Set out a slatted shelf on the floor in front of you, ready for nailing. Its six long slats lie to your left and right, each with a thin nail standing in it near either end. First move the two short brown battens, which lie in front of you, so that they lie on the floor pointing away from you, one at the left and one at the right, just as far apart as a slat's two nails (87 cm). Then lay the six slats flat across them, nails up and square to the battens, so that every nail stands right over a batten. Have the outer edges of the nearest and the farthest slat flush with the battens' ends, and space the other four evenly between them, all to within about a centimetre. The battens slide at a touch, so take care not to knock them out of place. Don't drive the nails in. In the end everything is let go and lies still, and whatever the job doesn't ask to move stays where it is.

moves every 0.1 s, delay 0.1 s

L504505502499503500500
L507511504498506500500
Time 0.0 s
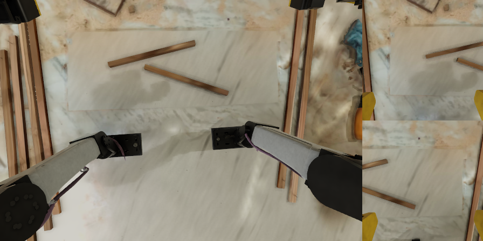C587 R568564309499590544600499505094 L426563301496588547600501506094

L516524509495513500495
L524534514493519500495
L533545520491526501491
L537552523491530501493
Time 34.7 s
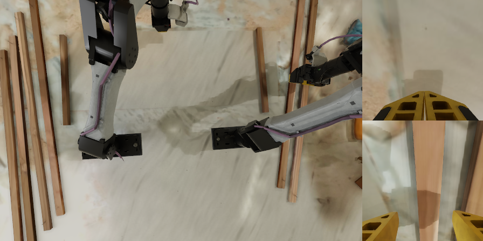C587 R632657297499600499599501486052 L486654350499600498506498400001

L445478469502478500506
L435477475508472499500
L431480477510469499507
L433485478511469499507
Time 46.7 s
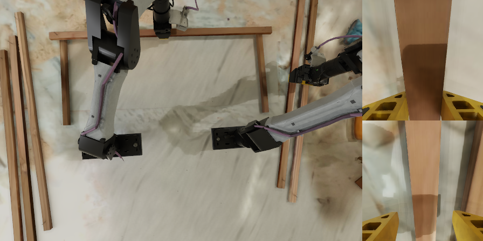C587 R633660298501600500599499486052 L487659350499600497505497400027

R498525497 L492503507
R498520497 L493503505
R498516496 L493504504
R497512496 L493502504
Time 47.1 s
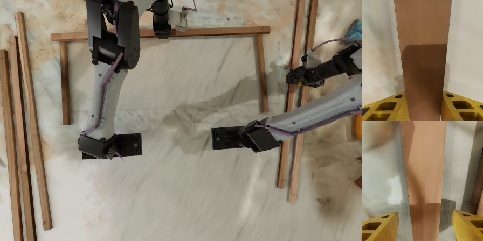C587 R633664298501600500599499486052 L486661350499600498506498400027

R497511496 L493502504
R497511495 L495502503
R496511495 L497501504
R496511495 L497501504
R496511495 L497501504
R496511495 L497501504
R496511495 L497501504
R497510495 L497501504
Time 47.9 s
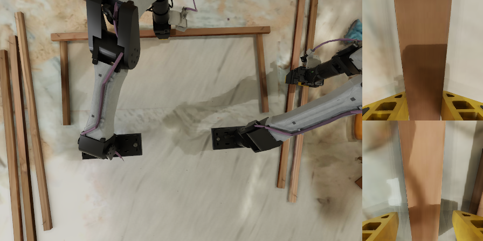C587 R633665298501600500599499486052 L486661350499600498506498400027

R498507496 L497501503
R499504498 L497501502
R499504498 L497501501
R499504498 L497501501
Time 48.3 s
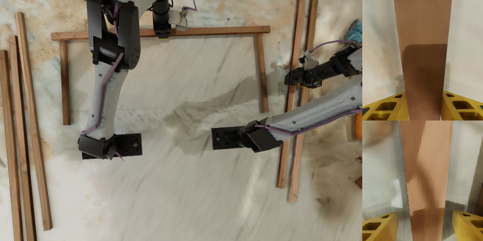C587 R632666297500600499599500486052 L486661351499600499505499400027

R499504498 L497501501
R499504498 L497501501
R499504498 L498501501
R499504498 L498501500
R499504498 L497501500
R499504498 L497501500
R499504498 L497501500
R499504498499499500460 L497501500500499500527
R499504498499499500460 L497501500500499500527
R498504498499500501466 L497501500500499500523
R498504498499500501475 L497500498
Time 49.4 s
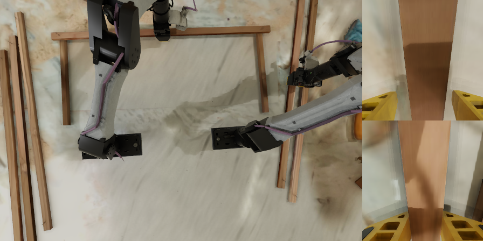C587 R633666298500600500599500486026 L486661352499600500505500400052

R498504498499500501475 L497499497
R498504498499500501475 L497499496
R498496498 L497491496
R498488498 L497483496
R498470498 L497463496
R498452498 L497444497
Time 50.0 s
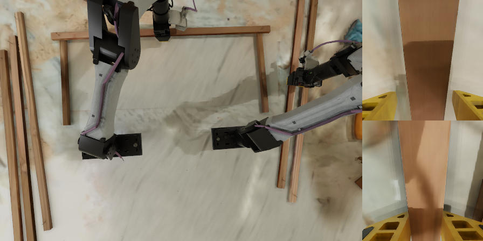C587 R633666298500600500599500486026 L486661351499600499506499400052

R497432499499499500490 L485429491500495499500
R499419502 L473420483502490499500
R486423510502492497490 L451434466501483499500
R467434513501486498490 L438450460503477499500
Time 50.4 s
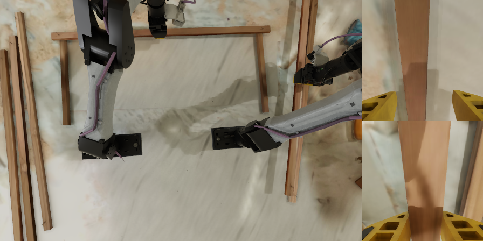C587 R631651296498600498599501486026 L481649347498600496510496401052

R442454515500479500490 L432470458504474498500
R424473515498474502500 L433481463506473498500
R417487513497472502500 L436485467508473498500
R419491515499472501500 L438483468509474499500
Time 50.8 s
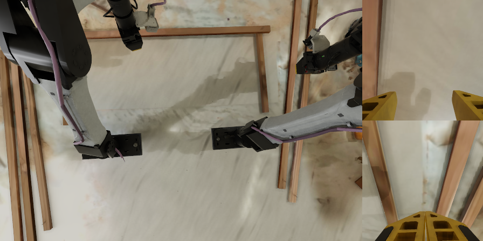C587 R614639302500600499600500508000 L457643329498600491536492407052

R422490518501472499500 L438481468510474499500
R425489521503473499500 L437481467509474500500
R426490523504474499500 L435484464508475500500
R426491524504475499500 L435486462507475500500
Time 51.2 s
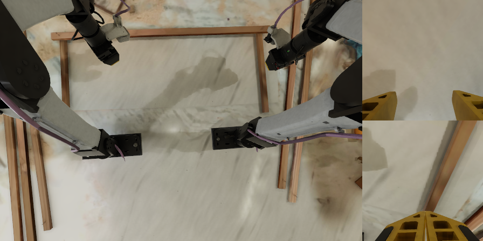C587 R587638307499600495591503541000 L435642315500600493561495421052

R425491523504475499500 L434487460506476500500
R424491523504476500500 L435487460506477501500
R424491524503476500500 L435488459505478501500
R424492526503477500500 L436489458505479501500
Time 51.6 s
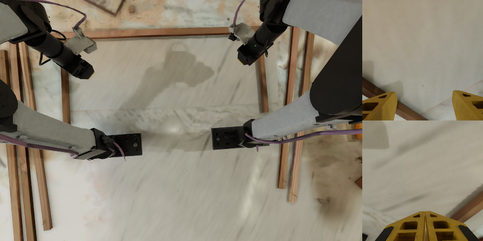C587 R561638313501600497572502569000 L412641300501600495583496444052

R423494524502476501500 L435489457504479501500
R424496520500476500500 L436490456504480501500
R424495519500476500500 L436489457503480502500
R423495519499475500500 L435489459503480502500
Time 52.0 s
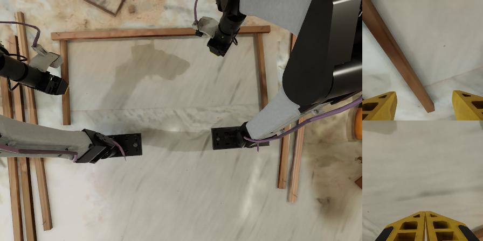C587 R535637322501600500549500587000 L389641284502600497595497470052

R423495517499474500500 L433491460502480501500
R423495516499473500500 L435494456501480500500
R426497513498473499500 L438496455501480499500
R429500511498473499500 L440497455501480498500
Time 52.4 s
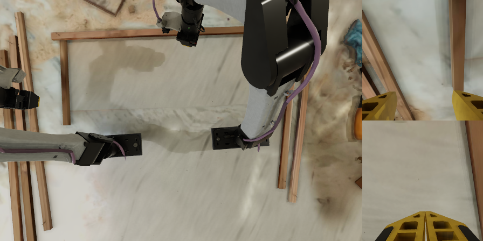C587 R508638330500600502523498597000 L365640270500600499600500496052

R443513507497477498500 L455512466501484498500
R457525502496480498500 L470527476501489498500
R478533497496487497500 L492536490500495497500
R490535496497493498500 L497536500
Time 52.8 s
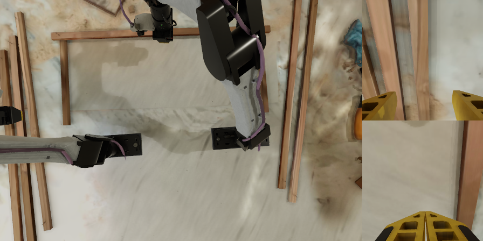C587 R488644334500600501499499600000 L349647257502600499599499515052

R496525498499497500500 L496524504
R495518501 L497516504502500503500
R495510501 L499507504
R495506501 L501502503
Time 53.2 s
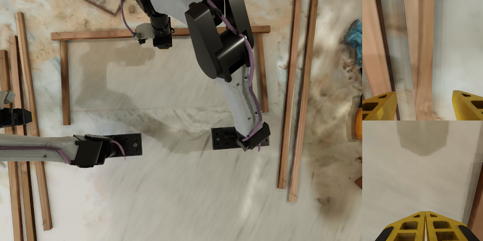C587 R488652333502600499496501600000 L348656257502600498599498516052

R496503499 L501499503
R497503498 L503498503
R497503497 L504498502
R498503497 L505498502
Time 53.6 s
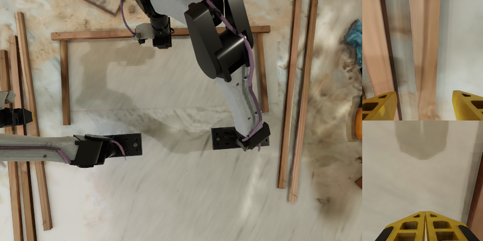C587 R488653334501600500496500600000 L347657257500600499599500516052

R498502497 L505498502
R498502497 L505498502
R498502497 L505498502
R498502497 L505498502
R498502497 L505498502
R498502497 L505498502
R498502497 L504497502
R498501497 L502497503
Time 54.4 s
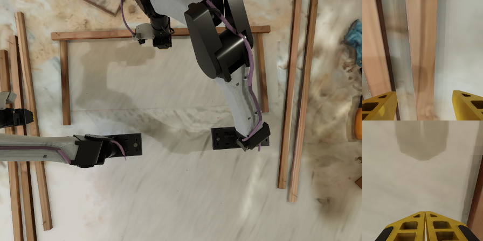C587 R488653334501600500495500600000 L348657257501600499599499516052

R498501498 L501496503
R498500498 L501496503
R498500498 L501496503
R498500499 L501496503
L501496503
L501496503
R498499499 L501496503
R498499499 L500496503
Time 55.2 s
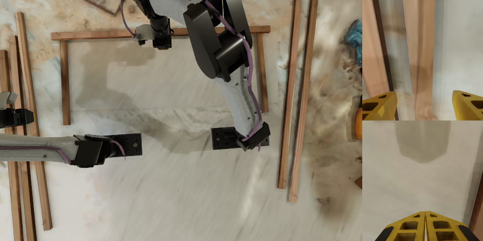C587 R487654333501600500495500600000 L348658257501600499599499516052

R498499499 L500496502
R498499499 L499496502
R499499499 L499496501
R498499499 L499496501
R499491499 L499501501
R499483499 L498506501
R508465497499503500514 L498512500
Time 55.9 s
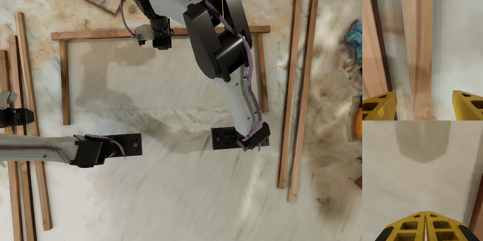C587 R487654333501600499495501600000 L349658257502600499599498516052

R516447496500506500506 L497517500
R540446492501515501505 L499521500
R561450488503523502500 L500524500
R580465486503530502507 L501524500
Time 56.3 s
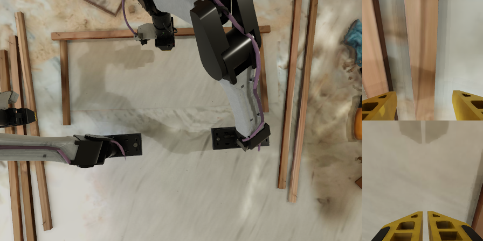C587 R494646329504600496500504600005 L348660258501600500599500516052

R581478491505533503506 L500523500
R576485493507533503508 L499517500
R572487493508533503506 L499513500
R572485495509532503508 L499510500
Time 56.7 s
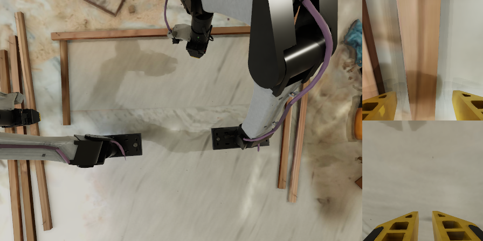C587 R524643320504600492532507595014 L348664258501600500599499516052

R574485495509532502506 L500509500
R575486494508532501508 L501509500
R576488492507532501506 L501509499
R577489491507531500508 L501509499
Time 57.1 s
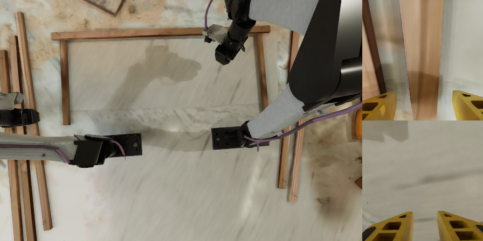C587 R549641315501600493562504579024 L348664258500600500599500516052

R578490489506530500506 L501509499
R579490488506529499508 L501509499
R579490488505529499506 L501509499
R579490486505527498508 L501507499
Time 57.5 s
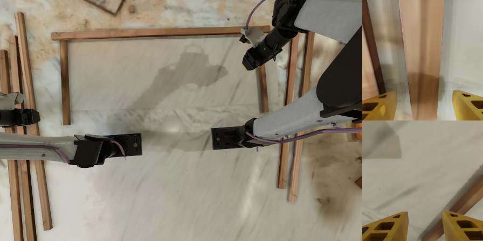C587 R576641309499600494586504552034 L348665258501600500599499516052

R580490486505527498506 L500504500
R581490488504526497508
R583491489503526497506
R581495485502526498508
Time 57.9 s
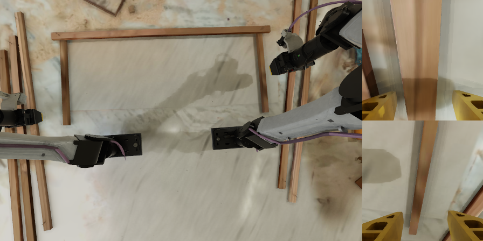C587 R603640303499600498598501521044 L349666257502600499599499516052

R579498481500526499505
R560513484500520500505
R543528489500515500500
R520536494500509500500
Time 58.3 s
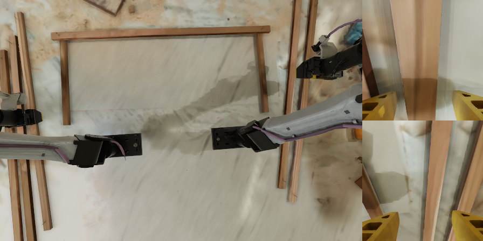C587 R627643297499600498600501494052 L349666257502600499599499516052

R511536502501505498500
R509525505502503496500
R508518504502503496500
R508509504502503497500
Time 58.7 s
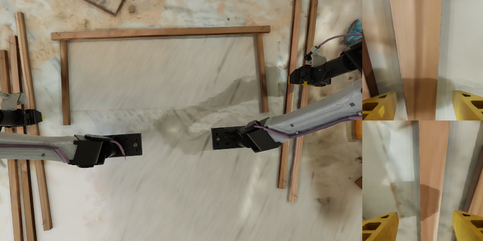C587 R629655295497600497600503491052 L349666257502600499599499516052

R507503503502503497500
R505499502501503498500
R504498501501502498500
R503498500
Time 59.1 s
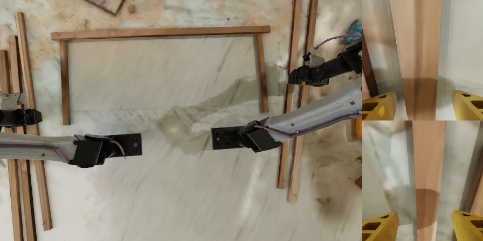C587 R630657296498600498600502490052 L349666257502600499599499516052

R503498500
R502498500
R502498499
R502498499
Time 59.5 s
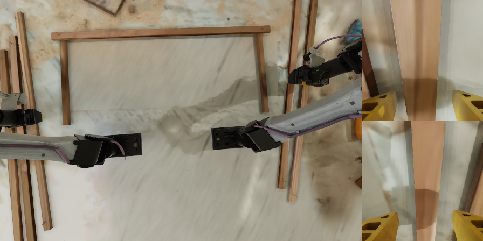C587 R630657296499600498600501490052 L349666257502600499599499516052

R502497500
R503497500
R503497500
R503497500
R503497500 L500500500500500500460
R503497500 L500500500500500500460
R502497500 L503500499500500498466
R502497500 L503500499499500499477
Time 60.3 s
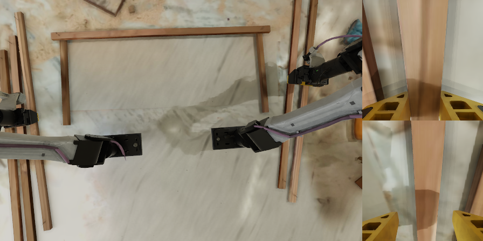C587 R630657296499600498599501490052 L348666258500600500599500516024

R502497500 L503500499499500499477
R502497500 L502500499499500499477
R502497500 L503493499
R502497501 L502486499
R502497501 L503469499
R502497501 L503452498
R502497501 L501435498
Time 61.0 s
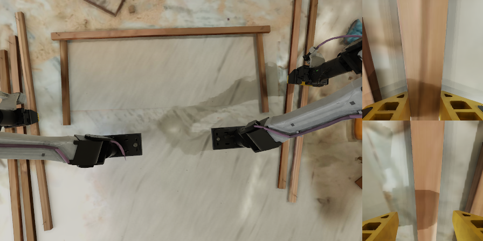C587 R630657296499600498599501489052 L349666258502600500599498516024

R502497501 L496422499
R502497500 L493427500500500504490
R502497501 L497440499
R501497501 L503466497
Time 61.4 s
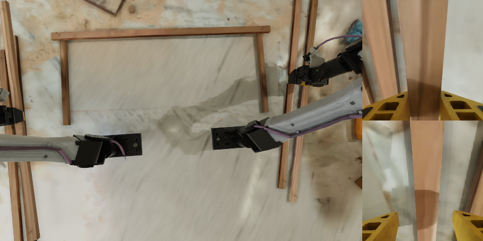C587 R630657296499600498599501489052 L347650258501600500599499516024

R501497501 L507486496
R501497501 L504493497
R501498501 L502497497
R501498501 L502496497
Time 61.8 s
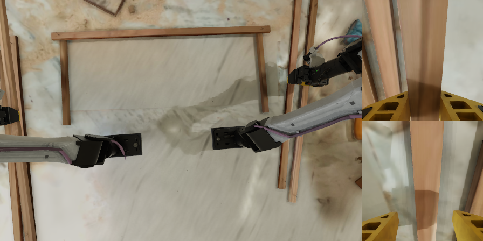C587 R630657296499600498599501489052 L348648258502600500599498516024

R502497501 L502495498
R502498500 L502494498
R502497501 L502493498
R501498501 L502493497
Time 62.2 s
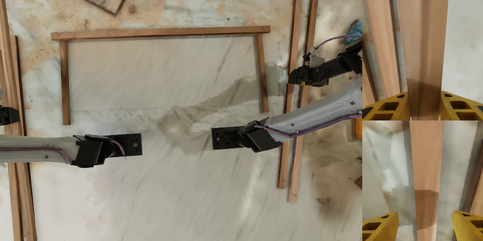C587 R630657296499600498599501489052 L347649258501600500599499516024

R501498501 L502493497
R501498501 L502493497
R501498501 L502493497
R501498501 L502493497
R501498501 L502493497
R501498501 L502494497
R502498501 L502494498
R502498500 L501493498
R501498500 L501493498
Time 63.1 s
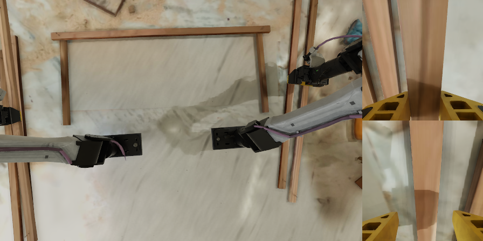C587 R630657296499600498599501489052 L348649258502600500599498516024

R501498501 L501493498
R501503501 L501484498
R501509501 L501475499
R501514500 L514463506499505501490
R499520499 L524450515500509502490
R497524497 L546455529500518503490
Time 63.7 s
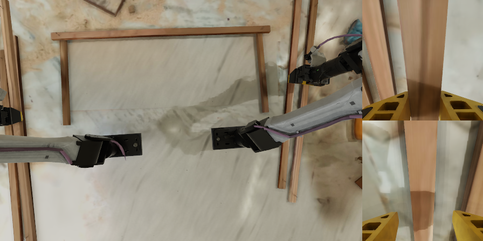C587 R632657297501600500599499489052 L351646258504600499599496515024

R495528496498500502500 L565469538500524502490
R494529495498500503500 L578485541500528500490
R494528496498500503500 L576493541500528501490
R495522496498500503500 L569493541501527503490
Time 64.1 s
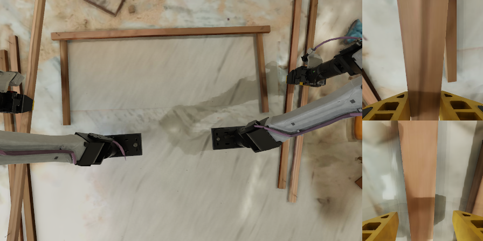C587 R632662298502600500599498489052 L373638270505600498599495489024

R495517496498500503500 L565491543503526505490
R495514496 L564491545504525505490
R494513496 L566492544503524504490
R494513496498500503500 L567493543503523503490
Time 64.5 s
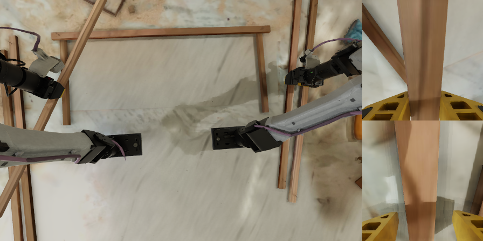C587 R632663298502600500599498489052 L398637283503600497590496457024

R494513496498500503500 L568494542503522502490
R494513496498500503500 L569494541503521502490
R494513496498500503500 L570494542503521502490
R494513495498500503500 L570494544503521501490
